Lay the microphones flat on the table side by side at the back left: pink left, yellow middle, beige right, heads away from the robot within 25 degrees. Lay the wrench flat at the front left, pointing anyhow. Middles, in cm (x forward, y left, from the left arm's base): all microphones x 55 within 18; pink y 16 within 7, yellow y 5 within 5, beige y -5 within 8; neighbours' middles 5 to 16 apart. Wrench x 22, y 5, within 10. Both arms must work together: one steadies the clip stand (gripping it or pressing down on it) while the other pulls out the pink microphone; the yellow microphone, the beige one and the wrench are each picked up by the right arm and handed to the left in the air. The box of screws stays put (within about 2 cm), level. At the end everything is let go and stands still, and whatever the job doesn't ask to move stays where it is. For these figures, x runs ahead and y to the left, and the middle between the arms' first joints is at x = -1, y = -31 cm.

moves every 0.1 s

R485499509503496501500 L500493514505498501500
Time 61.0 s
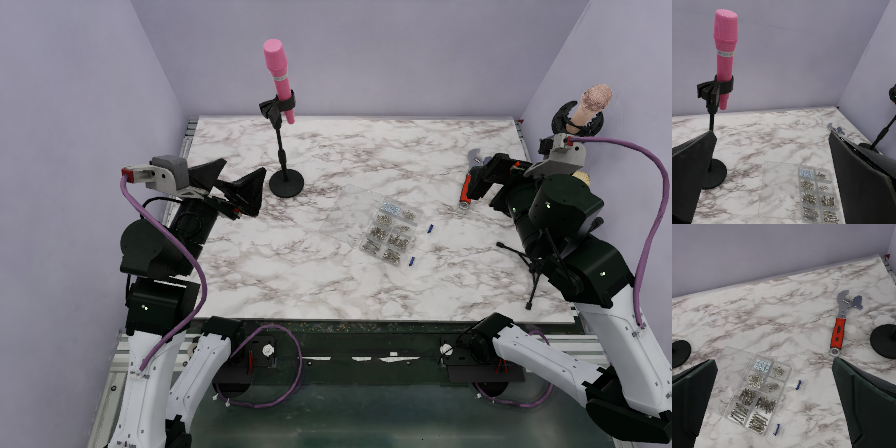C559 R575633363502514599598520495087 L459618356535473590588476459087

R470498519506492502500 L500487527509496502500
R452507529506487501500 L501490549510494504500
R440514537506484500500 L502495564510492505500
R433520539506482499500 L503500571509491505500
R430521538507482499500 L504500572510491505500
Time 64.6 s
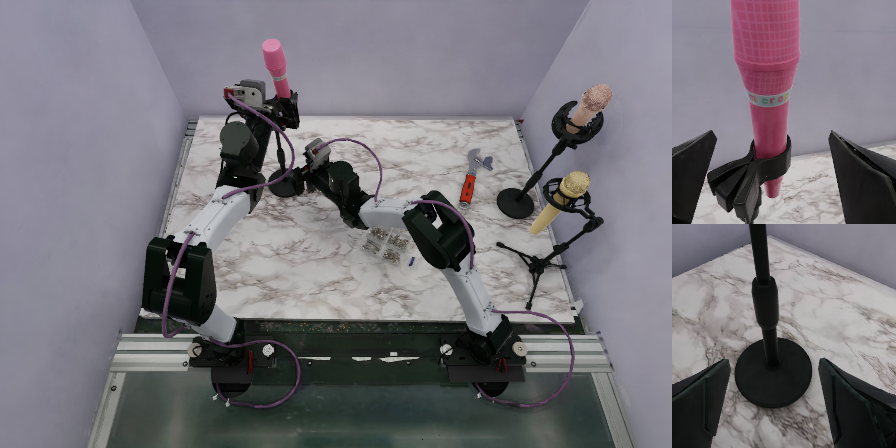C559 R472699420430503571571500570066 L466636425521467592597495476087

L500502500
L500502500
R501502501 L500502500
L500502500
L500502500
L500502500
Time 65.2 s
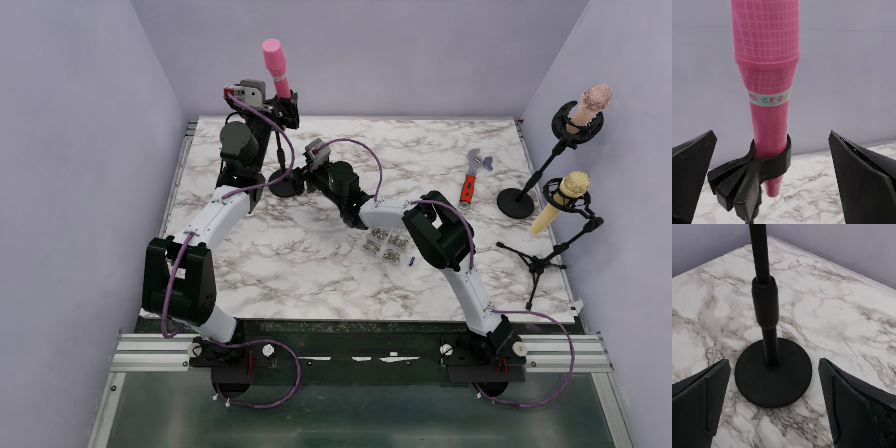C559 R472700420430503571571500570066 L466636425521467592597495476087

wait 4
R496504504498501498500 L501495506502499500495
R490507508497500497500 L501488512505499499495
R482506514497500497500 L502481520507499499490
R477507517496500496500 L504474529509499499494
R475505518497500497495 L504474530509499499492
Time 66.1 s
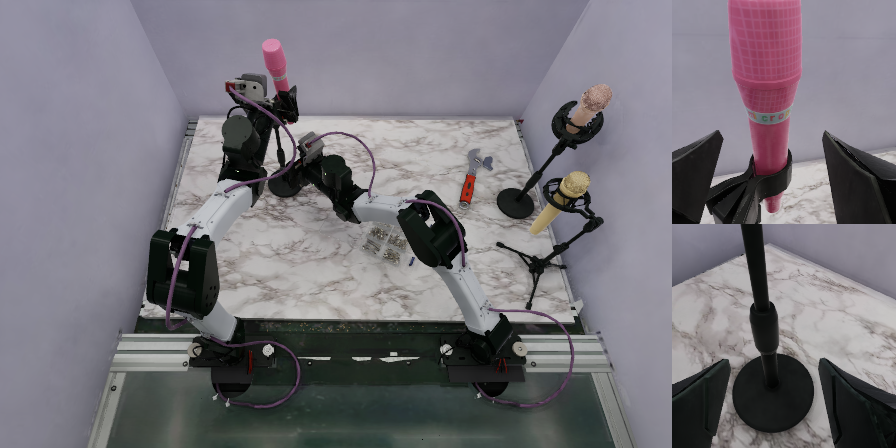C559 R466698426430502571571500570066 L467634429521465591597495476077

R475504517497500497495 L503477525508499499500
R479503512498500498500 L500483516507499499493
R482502508 L499486510506499499500
R488505501498499498494 L498488507505499499493
R492505498497499498494 L499489506505499500500
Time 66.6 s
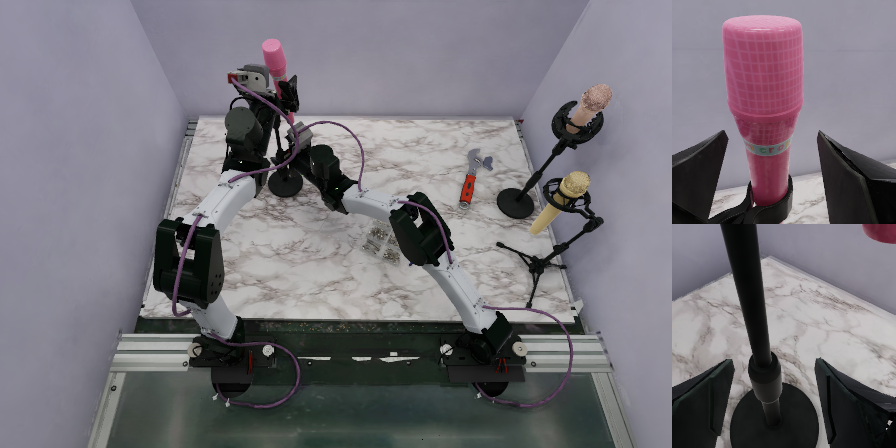C559 R460696432429500571571500571059 L468631433521462590597495476068

R496507496497499497500 L499490507504499500500
R497506496497500498500 L499490507504499500500
R497505496 L499492506503499500500
R497504496 L499496503
R497504497499500498495 L499498501501499500495
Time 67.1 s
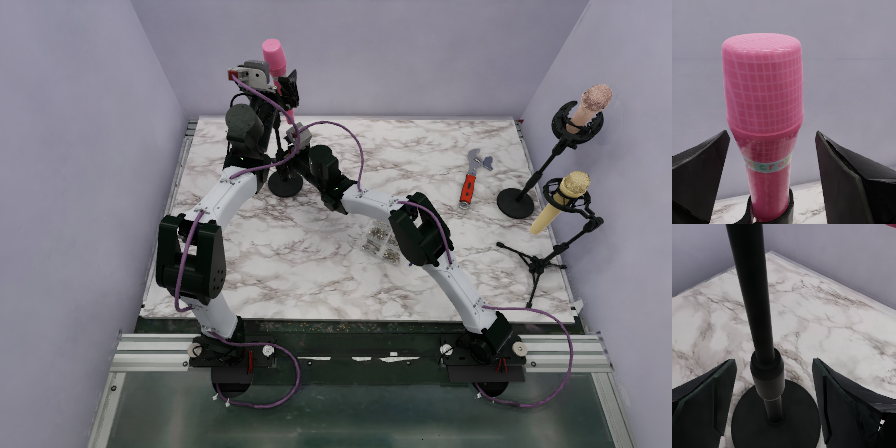C559 R460697431429502571571500571057 L468629434520459589597496476066

R498502497499500499495 L499499500501499500495
hold
hold
R501500502
R501499502
R502499502500501500495
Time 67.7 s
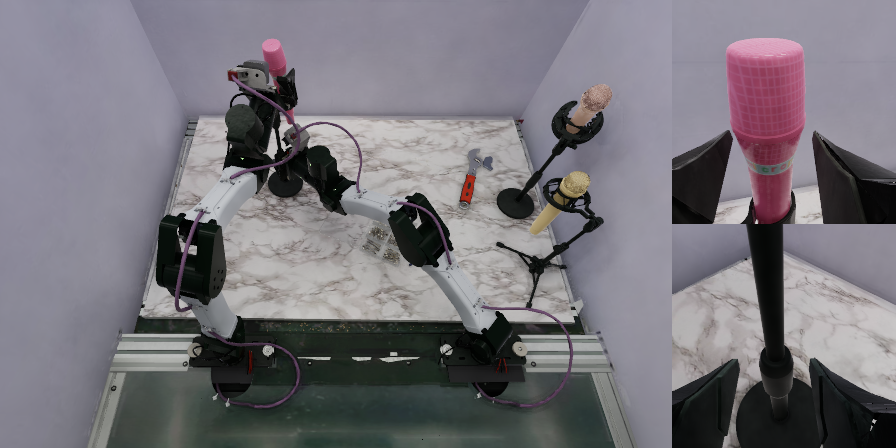C559 R459698430429504570570500571052 L467628434519458589597496477062

R501499502500500500495
R501499502
R501499502
hold
R502501501
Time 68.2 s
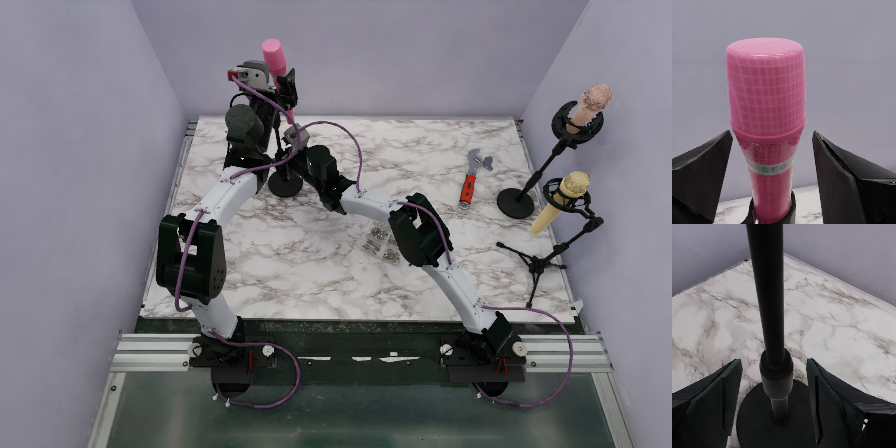C559 R458698430429503570570500571048 L467629434519458589597496477062

R501501501500500500495 L500501500499501500492
R501502500500500500495 L500501500499501500492
L501501500499501500494
L501501500
hold
hold
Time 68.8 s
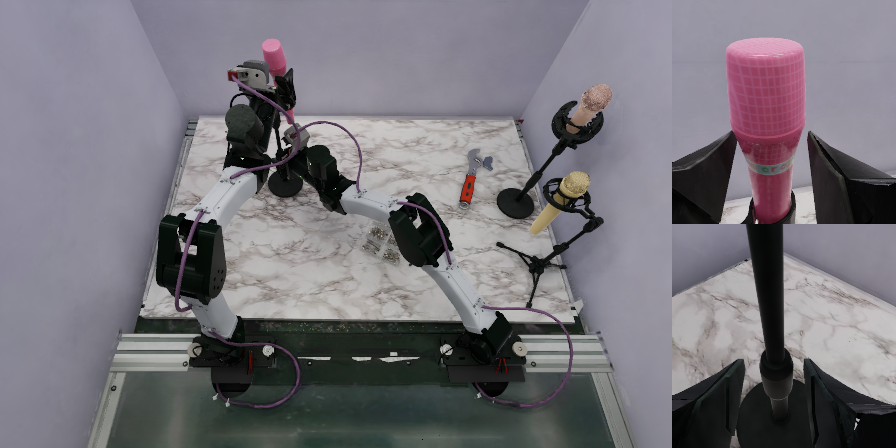C559 R458698430429503570570500571044 L467629434519458589597496477054

R500501500500500500494 L501501500499500500480
R500501500500500500494 L501501500499500500480
L500500500500500500485
L500500500500500500492
L500500500500500500492
L500500500500500500492
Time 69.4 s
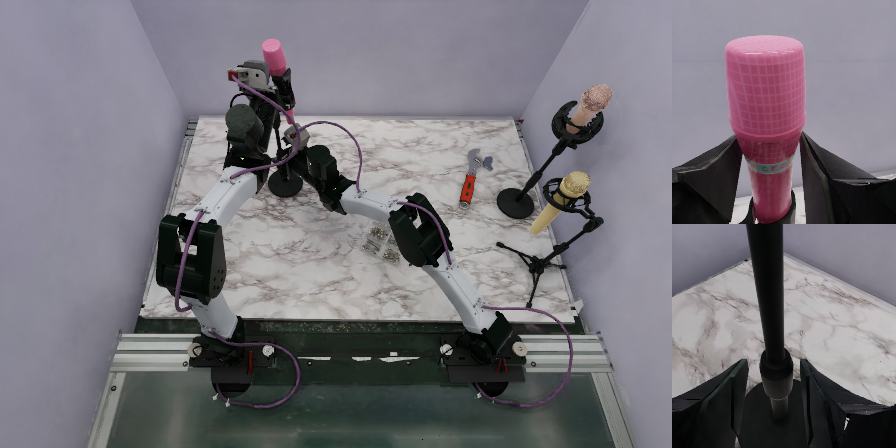C559 R458698430429503570570500571038 L468629434519458589597496477042

R500501500500500500480 L501500500500500500460
R500501500500500500480
R500501500500500500485
hold
hold
hold
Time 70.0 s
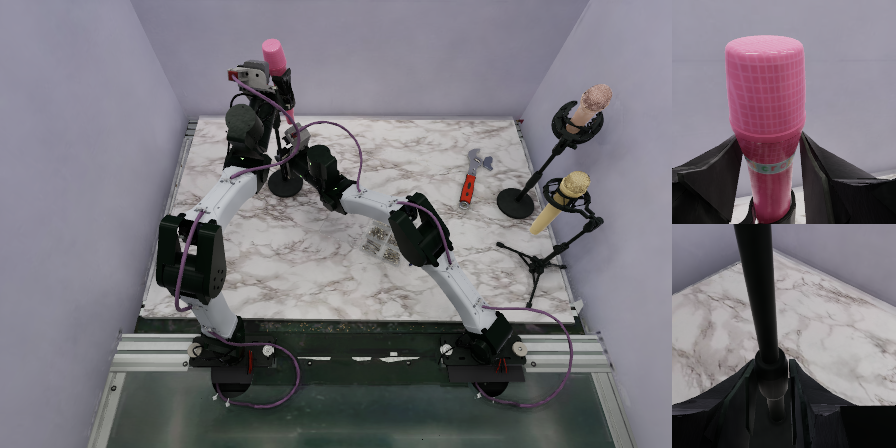C559 R459698431429503571571500571022 L468629434519458589597496477042

R500501499500500500478
hold
hold
hold
hold
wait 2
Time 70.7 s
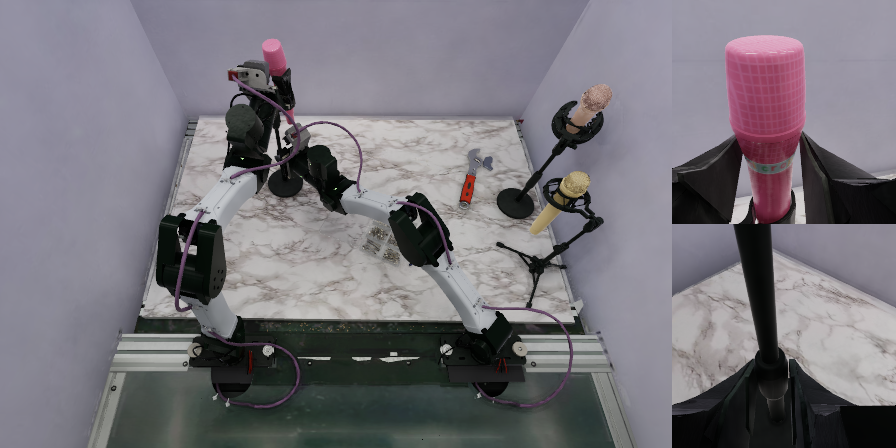C559 R459698431429503571571500571022 L468629434519458589597496477042

hold
hold
L499496501497500501490
L499492501494500501490
L498478499495500501490
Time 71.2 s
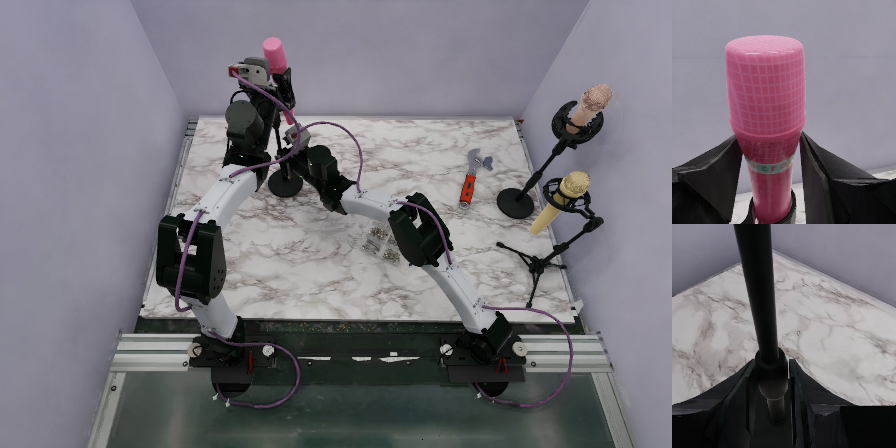C559 R459698431429503571571500571022 L468629435520462590597496477042

L498464495497500501490
L496451491
L495438487503500499490
L494427483507501498490
L492423482508501497490
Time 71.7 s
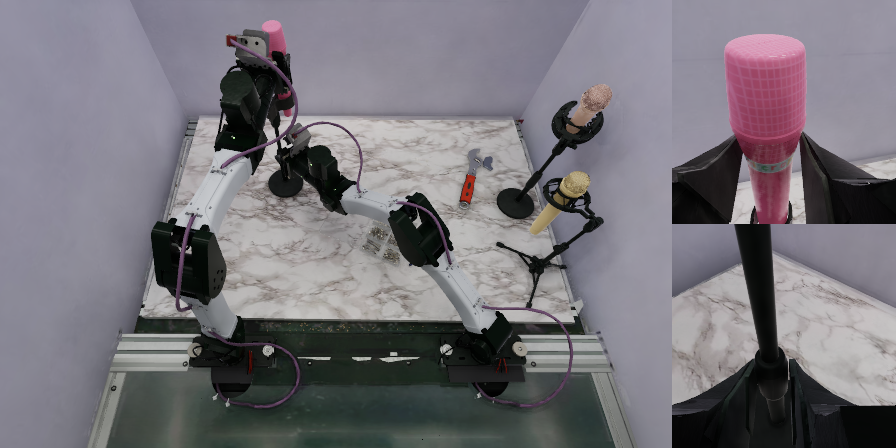C559 R459697431430502571571501570022 L468621436520472594597496478042

L494431483505502499490
L496447486500503501490
L483476491489502505490
L470500496481500508490
R499496500501499501530 L448526501474497510490
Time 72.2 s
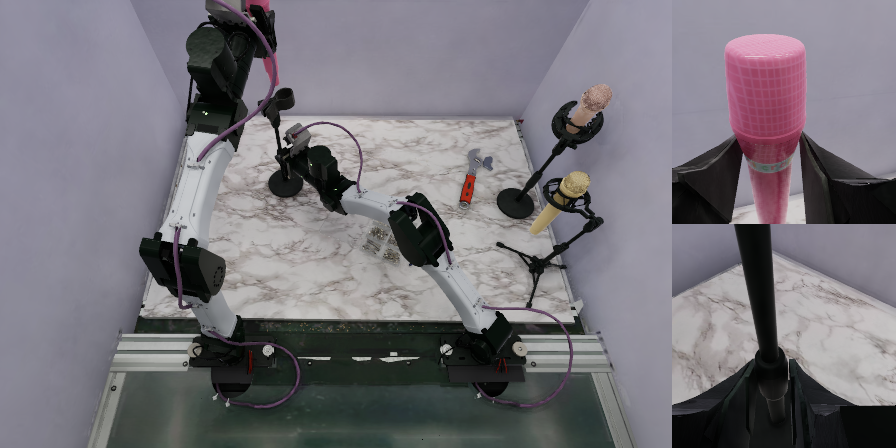C559 R459698431430502571571501570022 L461594429521468592597498477042

R498491500503499502530 L435544502470494511490
R506489493503500503528 L438565504466494510490
R515486485504500504500 L446579506464495508490
R531489473503501502500 L458589507463497506490
R541470466504502503500 L463593507463498505490
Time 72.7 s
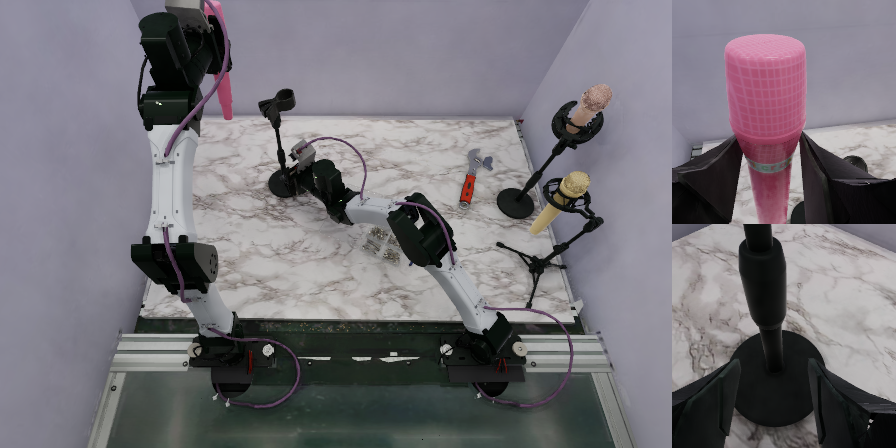C559 R464712426430513570571500571051 L439610430512501599599501488042

R554436470508505505500 L465591504465498504490
R562412479511509507500 L465587501467498504490
R570404490513512507500 L466583497469498503490
R576410498512515505500 L467579496470498503490
R583423505511518503510 L467578495471498502490
